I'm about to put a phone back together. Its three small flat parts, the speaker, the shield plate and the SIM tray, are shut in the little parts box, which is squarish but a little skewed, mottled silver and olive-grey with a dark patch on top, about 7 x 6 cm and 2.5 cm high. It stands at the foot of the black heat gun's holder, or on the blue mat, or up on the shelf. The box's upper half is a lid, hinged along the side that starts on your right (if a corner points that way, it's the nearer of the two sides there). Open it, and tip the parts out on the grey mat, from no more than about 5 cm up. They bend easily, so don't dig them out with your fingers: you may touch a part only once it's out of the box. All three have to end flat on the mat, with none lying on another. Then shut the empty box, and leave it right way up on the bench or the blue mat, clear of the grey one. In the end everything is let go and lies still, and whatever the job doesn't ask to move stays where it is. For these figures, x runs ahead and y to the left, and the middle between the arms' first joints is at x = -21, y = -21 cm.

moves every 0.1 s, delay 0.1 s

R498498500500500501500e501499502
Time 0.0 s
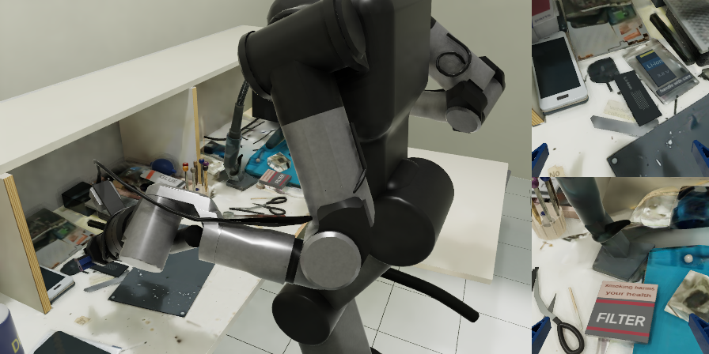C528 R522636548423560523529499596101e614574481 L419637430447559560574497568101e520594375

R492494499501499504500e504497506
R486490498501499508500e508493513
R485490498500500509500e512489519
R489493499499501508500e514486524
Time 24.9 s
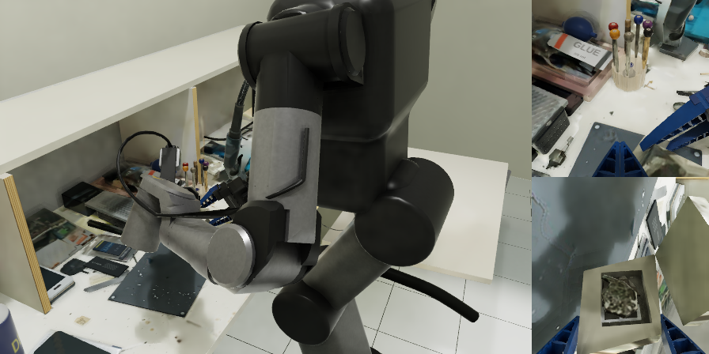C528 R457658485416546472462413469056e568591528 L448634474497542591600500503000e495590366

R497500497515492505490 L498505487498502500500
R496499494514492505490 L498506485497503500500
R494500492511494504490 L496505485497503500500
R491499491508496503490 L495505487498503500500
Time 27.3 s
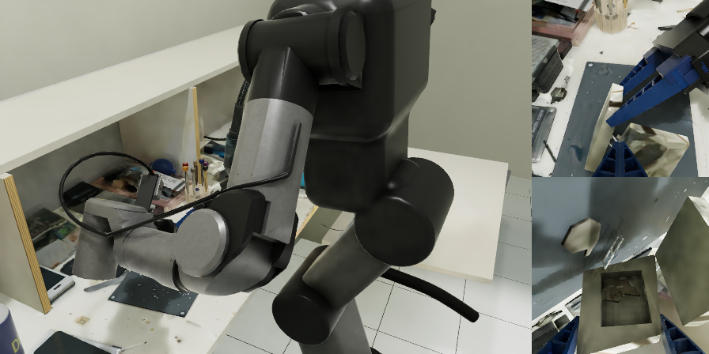C528 R442658468418550473492441419056e540588527 L443642452513553584599500485000e485583361

R496498496506496502490 L498501497
R497499497506497501490 L498501497500501500500
R496499498505497501490e485492502 L498501496
R496497497505497502490e484491501 L497501497499501501500
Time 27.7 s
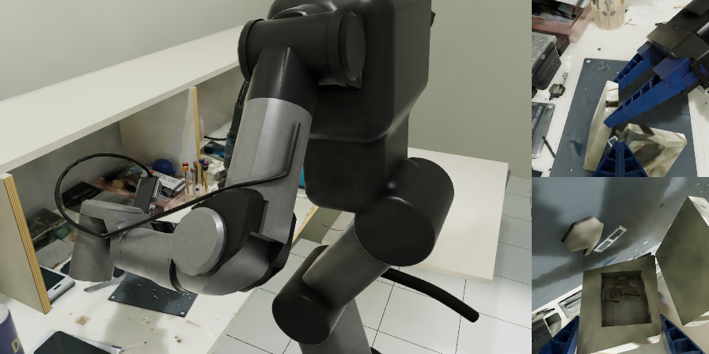C528 R442657467418551472496447415056e536586527 L442643451514553583599500483000e484583361

R497498499504498502490 L498501498
R498499499504498501490 L498501498
R499499499505497501490 L499501497499501500500
R498498499505497502490 L498501496
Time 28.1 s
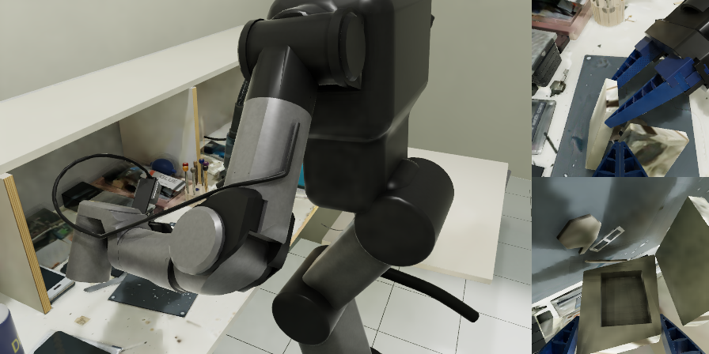C528 R441657466419551472500452412056e532584528 L442643450515554583598500482000e484583360

R499498498505497502490e486491501 L498501497
R499498498506497501490e484489501 L498501497499501500500
R498497498506496502490 L498501496
R498497497505496502490 L497501496499501500500
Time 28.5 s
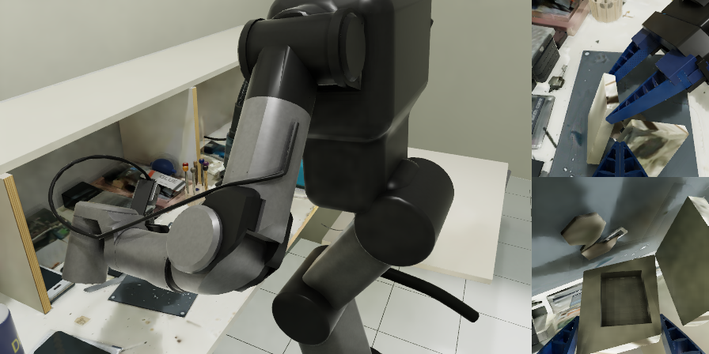C528 R441657465419552473504458409056e528581528 L441644448516555582598500481000e483582360

R499499499504498501490 L498501498
R498498501
hold
hold
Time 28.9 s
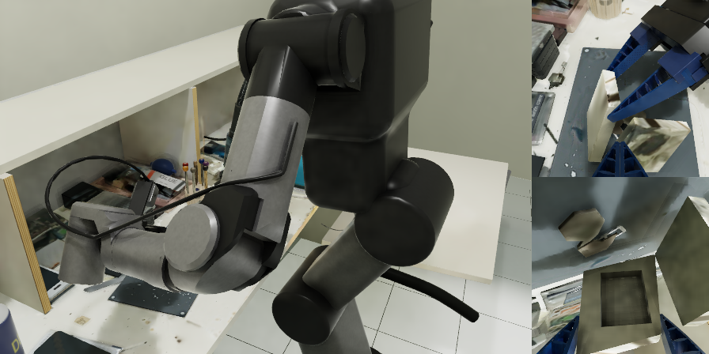C528 R441656464419552473506461408056e527581528 L441644447516556581598500481000e482582360

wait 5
R500496500493504499490
R500492500487508497490
R501495500483510496490
R501499500482510496490
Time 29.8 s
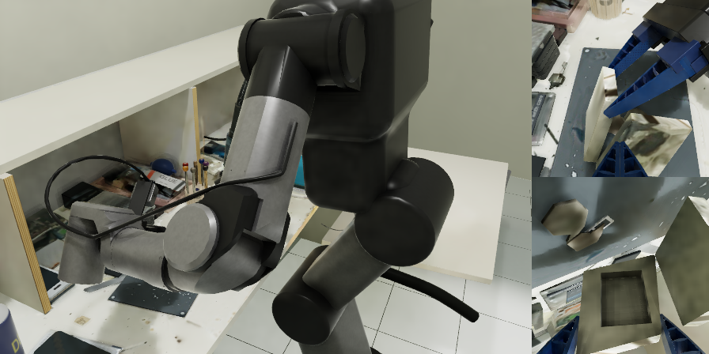C528 R440654464418550472499451413056e529582528 L441644447516556581598500480000e482582360

R501502502483510496490
R500502503483511495490
R500501502483511495490 L501501500
R500501501483510495490 L501502501
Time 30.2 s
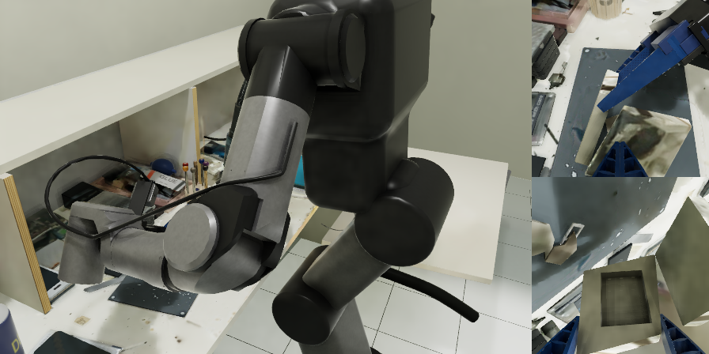C528 R440654464417548472484431429056e535585527 L441644447516556581598500480000e482582360

R501501500483509495490 L502503501
R500500500483510495490 L502503502
R500501500476514492490 L499499506
R500501499469518489490 L496495510
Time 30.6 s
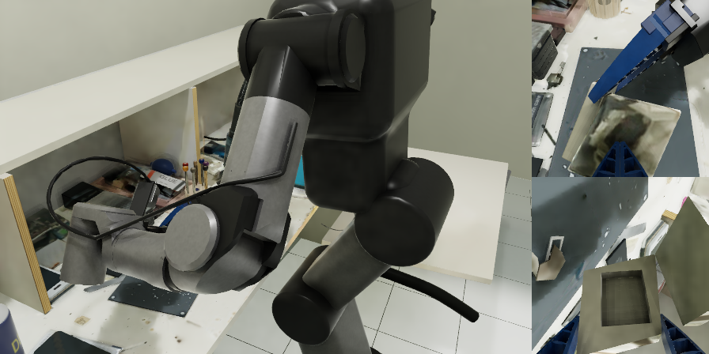C528 R440654465416547472470417453056e540589525 L441645448517556581598499480000e482582361

R501501500471517490490 L495493511
R501500499469517490490 L495494512
R501500498465519488490 L495496513
R500500499472516490490 L495497511
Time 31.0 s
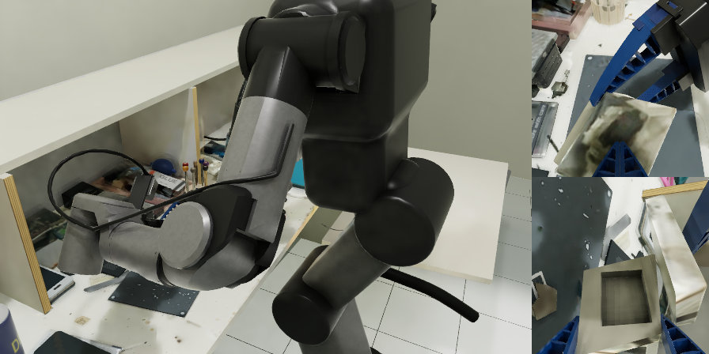C528 R440654465416547472451413502056e546593521 L440643452517556581598499480000e480583363

R500499498469518489490 L496500512
R500499498460522486490 L496502513
R500498498473515491490 L497501510
R500499500473515491490 L497504508
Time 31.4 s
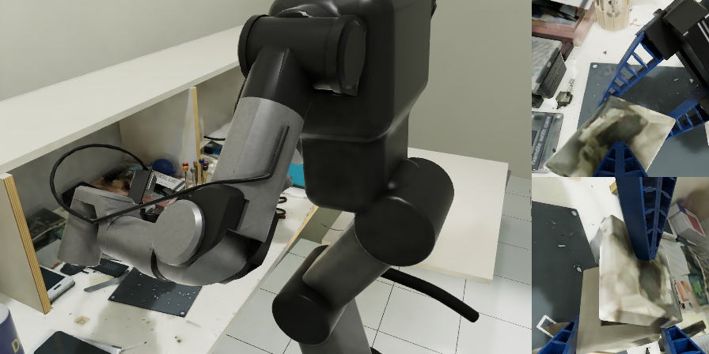C528 R440654465416547472446435553056e551596516 L438642457517556581598500480000e478584365

R500499499461522487490 L497508509
R500499500457525485490 L497511509
R500499499459523485490e508504488 L497512507
R500499499474515491490 L498508505
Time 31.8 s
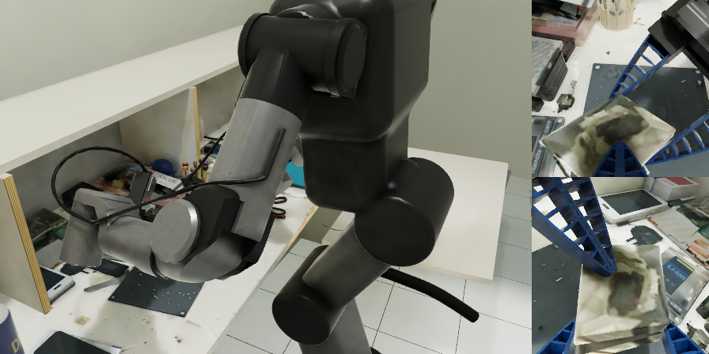C528 R441654465417548472461483590056e555598511 L437646460517556581598500480000e477585369

R499498499491506498490 L500505503
R500499498497501500490 L500504501
R499498499e497499504 L499499497
R499498500 L499495494
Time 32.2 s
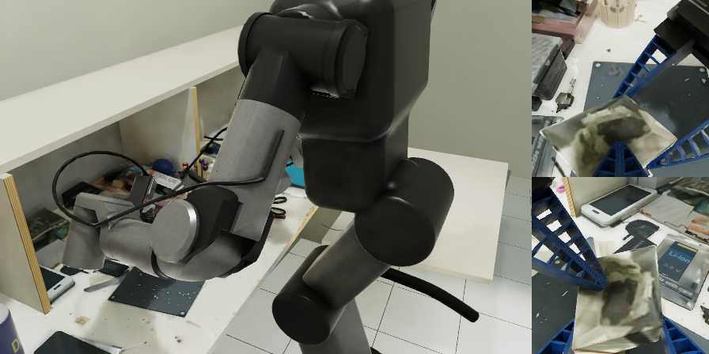C528 R441654464416547472469500595056e556598509 L437648460517556581598500480000e476586370

R499498500 L499493493
R500499500 L500494494
L500495494
R501498500 L500496494
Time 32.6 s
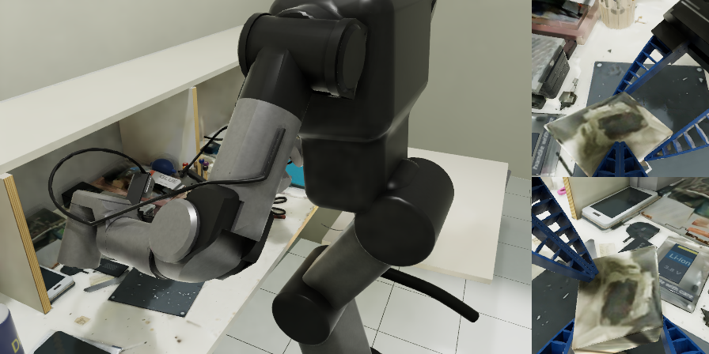C528 R440654464416547472468500595056e556598510 L436645458516556581598500480000e476585368

R501497501 L500496495
R502497501 L500495496
R502498500 L500495496
R502498500 L500496497
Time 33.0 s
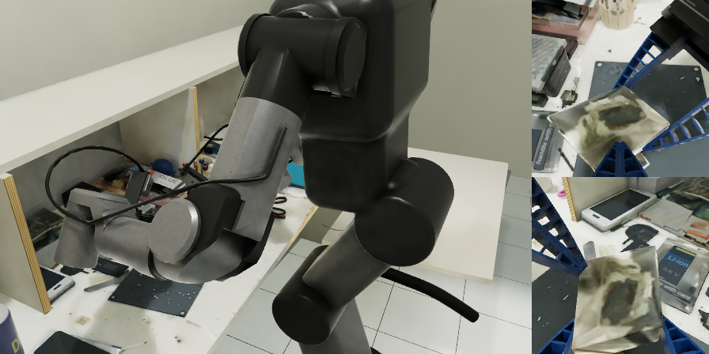C528 R440652465416547472468499595056e556598511 L436643457516556581598500480000e477584367

R502499500 L500497497
R502499500 L500497497
R502499500 L500497496
R502498500e498498506 L500497497
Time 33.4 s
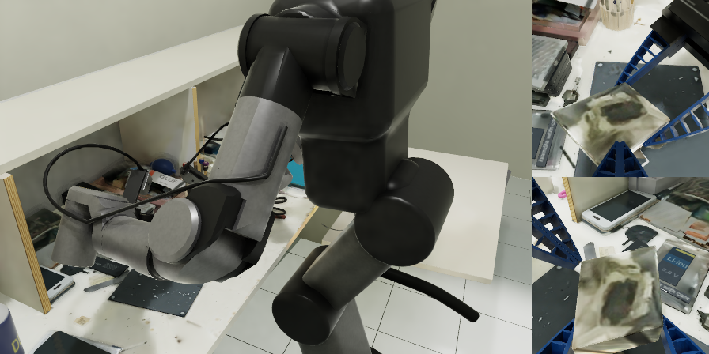C528 R441651465416547472468499595056e557598511 L436642456516556581598500480000e477583366

R502498500e498498507 L500497497
R500497500 L500496497
R500498500 L500497496
R500498501 L500497496
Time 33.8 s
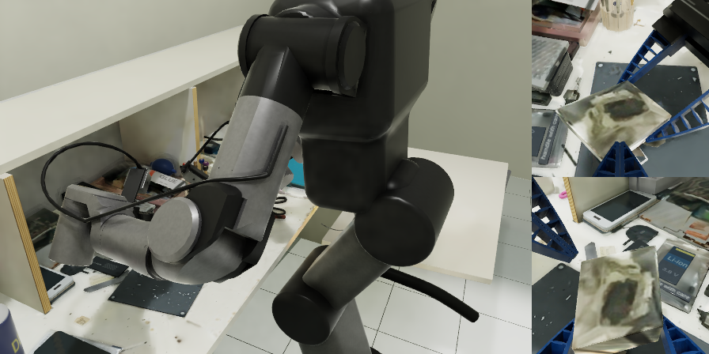C528 R441651465416547472469500595056e556597513 L436641455516556581598500480000e477582365

R501498501 L500497497
R501498500 L500497498
hold
hold
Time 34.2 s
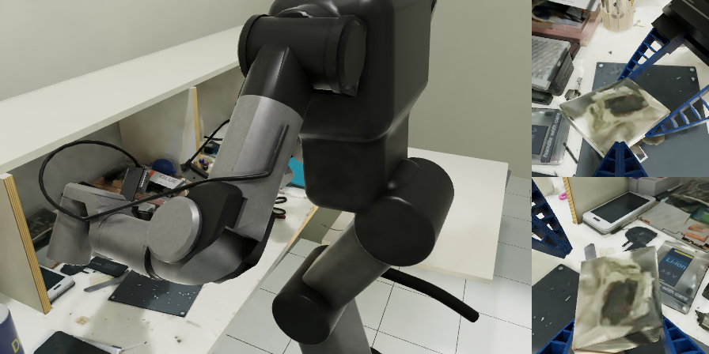C528 R442650465416547472468500595056e557597513 L436640454516556581598500480000e477582364

hold
hold
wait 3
R502501502e501499502
R509506505501497501490e506498508
